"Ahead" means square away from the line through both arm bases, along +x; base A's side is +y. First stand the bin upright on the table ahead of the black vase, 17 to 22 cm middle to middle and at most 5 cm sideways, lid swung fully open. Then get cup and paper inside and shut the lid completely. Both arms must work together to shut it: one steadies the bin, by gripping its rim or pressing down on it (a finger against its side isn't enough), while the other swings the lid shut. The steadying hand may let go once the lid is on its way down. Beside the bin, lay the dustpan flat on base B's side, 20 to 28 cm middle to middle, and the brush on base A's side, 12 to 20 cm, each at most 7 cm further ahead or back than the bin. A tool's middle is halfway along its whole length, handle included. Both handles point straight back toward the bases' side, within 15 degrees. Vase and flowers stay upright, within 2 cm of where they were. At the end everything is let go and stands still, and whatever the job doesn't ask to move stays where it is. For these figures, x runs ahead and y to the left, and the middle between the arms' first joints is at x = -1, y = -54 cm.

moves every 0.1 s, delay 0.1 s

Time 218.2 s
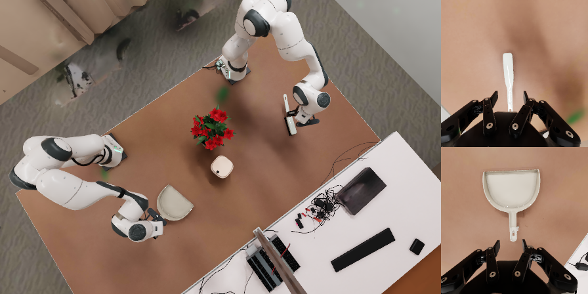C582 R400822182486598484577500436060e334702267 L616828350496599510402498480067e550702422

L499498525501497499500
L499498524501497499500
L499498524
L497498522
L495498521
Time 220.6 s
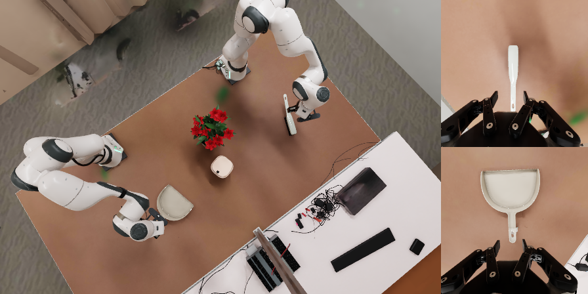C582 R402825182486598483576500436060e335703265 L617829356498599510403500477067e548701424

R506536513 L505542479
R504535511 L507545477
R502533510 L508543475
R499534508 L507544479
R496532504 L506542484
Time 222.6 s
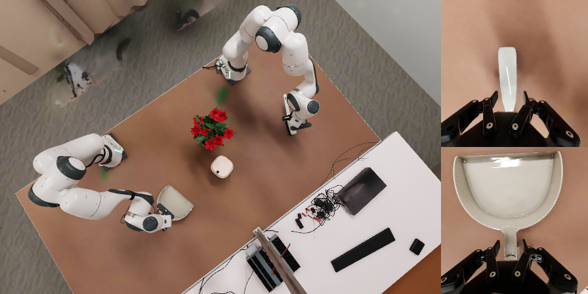C582 R403854185486598484577501436060e343711250 L617857351497599510402499478067e563711410

R498499502 L506510494
R498499502 L505510494
R498499502 L505510494
R498499502 L505510494
R498499502 L505510494
R498499502 L505510494
R498499502 L505509495
R498499502 L504507495
R498499502 L502504497
R498499501 L501501499
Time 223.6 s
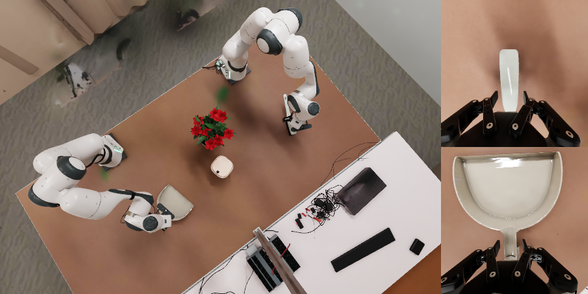C582 R403854185486598484577501436060e343711250 L619860350497599511403500477067e564712408

R498498501
R498498500
R499498500
R499497500
R499497500
R499497500
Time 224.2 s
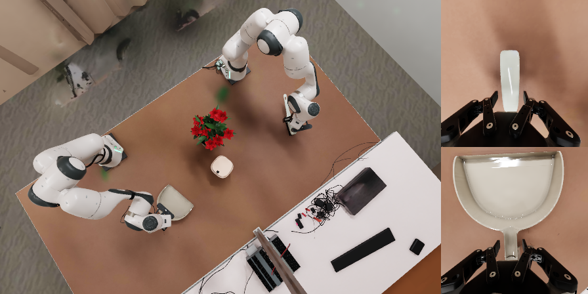C582 R403854185486598484577501436060e343711251 L619860349497599511403500477067e565713407

R499497500
R499497500
R499497500
R499498500500500500460 L500499501501500500460
R499498501500500500460 L499499501501500500460
R499499501500500500460 L499499500500500500460
R499500501500500500460 L499499500500500500460
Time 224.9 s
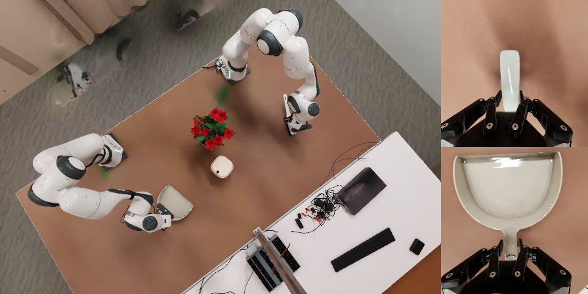C582 R403853185486598484577500436038e343711251 L619860349497599511403500477044e565713407

R499500501500500500468 L500499500500500500460
R499500501500500500468 L500499500500500500460
R499500501500500500468 L500499500500500500460
hold
hold
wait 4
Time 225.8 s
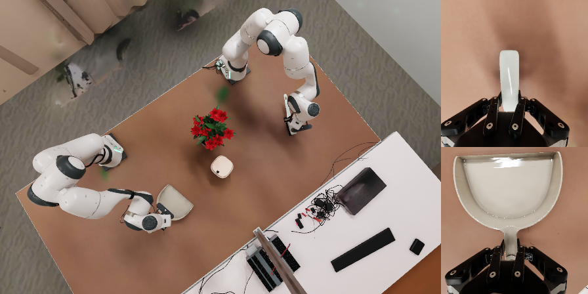C582 R403853185486598484577500436033e343711252 L619860349497599511403500477039e564712408

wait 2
R500486499 L499485501
R500471499 L499472501
R502457502500501500490 L498457499
R502448506501503501490 L495447497
R507457516503508500490 L483455488499498500490
R511469522503512500490 L470467479498496500490
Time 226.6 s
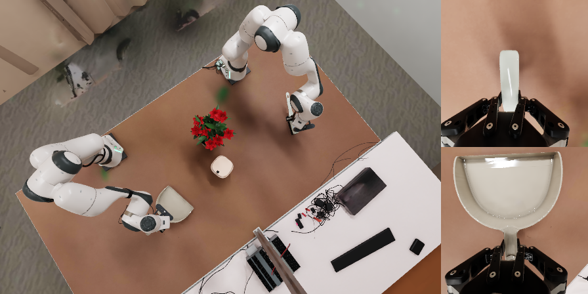C582 R403843184486597482574498433033e341708256 L620850349498599513403501477039e561710410

R513483523504514500490 L464481475498495501490
R516495524504516500490 L459494471498495502490
R519501524504517500490 L458501470498494502490
R521502523504518500490 L458504468498494503490
R523503522504519499490 L458505467498493503490
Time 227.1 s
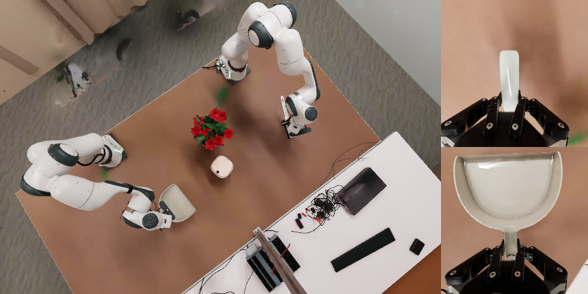C582 R406837191483597484562498422033e340705262 L609843339500599513404503472039e555707411

R525504521504519499490 L458507465498493503490
R526505521504519499490 L458508464498493504490
R527507521505519500490 L459510462498493504490
R527507522505519500490 L459510460498493504490
R528508521505519499490 L459511460498492505490
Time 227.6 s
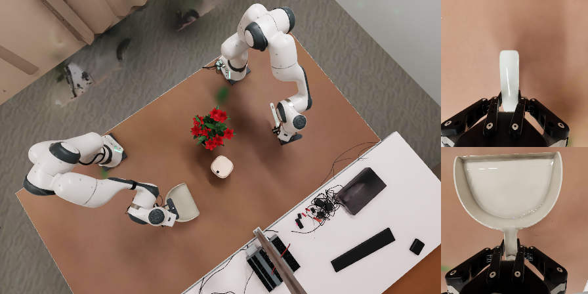C582 R411837198481597487542496410033e342706262 L595844329500599512406504466039e552708407

R528508521505519499490 L459511460498492505490
R527507522505519499490 L459510460499492505490
R527507522506519500490 L459510460499493505490
R528506523506519500490 L458510459499493505490
R528506523505519500490 L458510459498493505490
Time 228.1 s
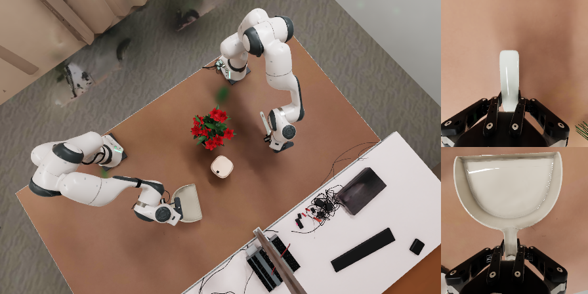C582 R417839206479597492518496402033e345707261 L580846315500599512409505458039e551711400

R528507523505519499490 L458510459498492505490
R528507524505519499490 L458510460499492505490
R527507524506519500490 L458510460499492505490
R527506524506518500490 L458510460499492505490
R528506524506518500490 L457511459499493505490
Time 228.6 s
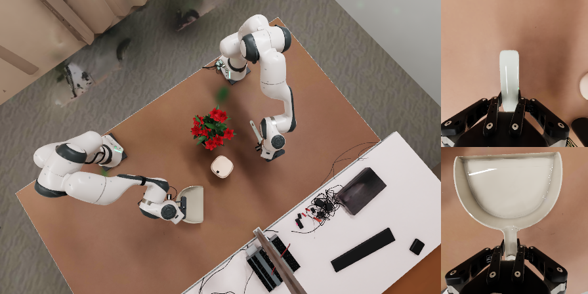C582 R422840212479598496498495400033e348709261 L568848304499599511412505452039e549715394

R529506525505519499490 L457511460499493506490
R528506525505519500490 L457511460499493506490
R528506525505519500490 L457510460500492506490
R527506525506518500490 L457510460500492506490
R528506525506518499490 L457510459500492506490
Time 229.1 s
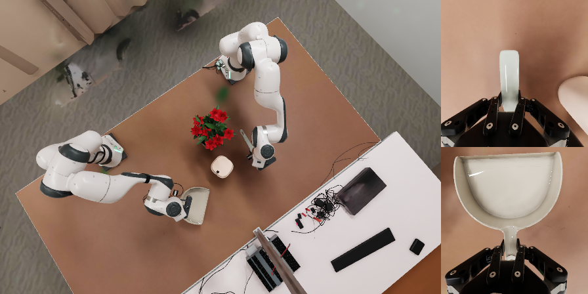C582 R428841219479598500475495403033e351710261 L554850291499599510416504446039e546720387

R530507528506521499490 L467509469499494506490
R532507531506524499490 L478508479499496506490
R535507534506526500490 L488506488500497506490
R536507535505527499490 L493504493500497506490
R535507534505525499490 L494503495500498505490
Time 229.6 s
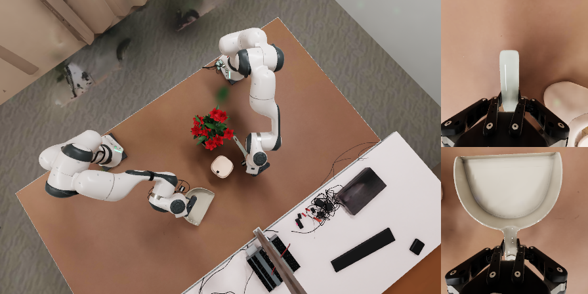C582 R435843228482598506449496414033e354711261 L546851284498600510418504442039e544725381

R533507530505522499490 L494503495499498505490
R530506525505519499490 L494503496500498505490
R525505518505513499490 L494503496500498505490
R524505515505511498490 L494503496500498505490
R523505514505510498490 L494504496499498505490
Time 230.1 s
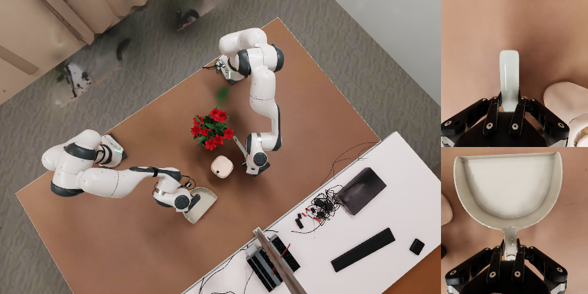C582 R441844236483598510430496428033e357713262 L546851284498599510418504442039e544725381

R522505515505510498490 L493504496499498505490
R522505515505510498490 L494504496499498505490
R522505515505509498490 L495504496499499505490
R522505515505509498490 L496503496499499505490
R521505514505508498490 L496503496499499504490
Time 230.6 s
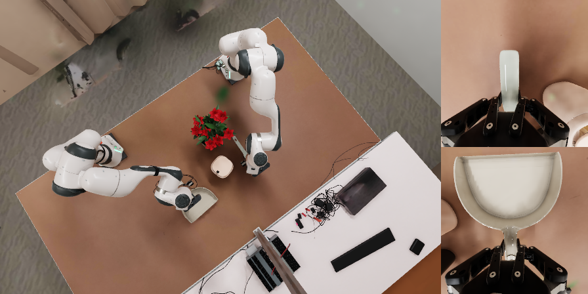C582 R444844239486598512422496437033e358713262 L546851284497599510419504441039e544725381

R519504512505506499490 L496503495499499504490
R517504510505504499490 L496503496499499504490
R516504508505502499490 L496503496499499504490
R516503507505502499490 L496503496499499504490
R515503507505502499490 L496503496499499504490
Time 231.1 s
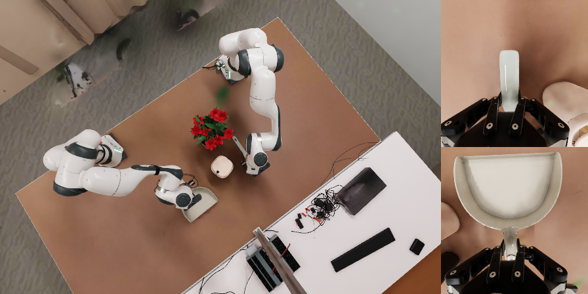C582 R445845240486598512420496440033e358713262 L546851283497599510419504441039e544725381

R515503507505502499490 L496503496499499504490
R515503507505501499490 L497503496499500504490
R515503508505501499490 L499503497
R515503508505501499490 L499502497
R514503508505501499490 L499501498
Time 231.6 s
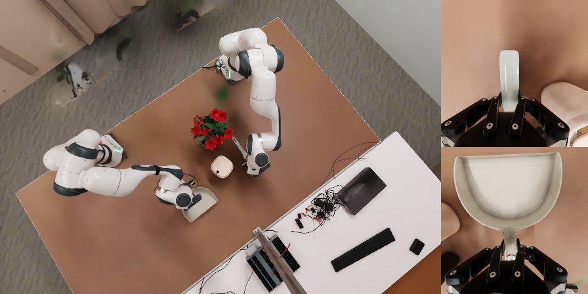C582 R445845240486598512420496440033e358714262 L545852283494599510420502440039e544726380

R514503507505501499490 L498500498
R514503507505501499490 L498500498
R514503507505501499490 L498500498
R514503507505501499490 L497500498
R514503507505501499490 L497500498
R512503506505501499490 L498500498
R509503505504500499490 L498500498
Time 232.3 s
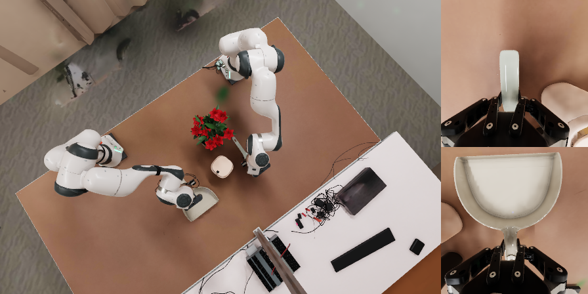C582 R447845241487598514419498441033e359714262 L545852283494599510420501440039e545726380

R504501503 L498500498
R501499502 L498500498
R500497502 L497500499
R499497502 L498500499
R499497502
